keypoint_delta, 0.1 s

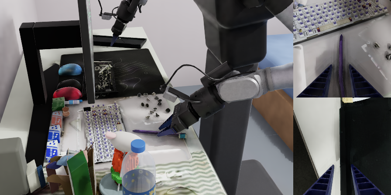R -180 668 1725, -49 87 10, 20 0 98, 36. L 43 670 938, -76 63 14, 19 1 98, 37. Camera 688, 0 50 87, 100 0 0

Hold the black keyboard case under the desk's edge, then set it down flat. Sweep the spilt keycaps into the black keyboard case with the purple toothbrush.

R500508500507500536493500465 L499507501493499462507500535
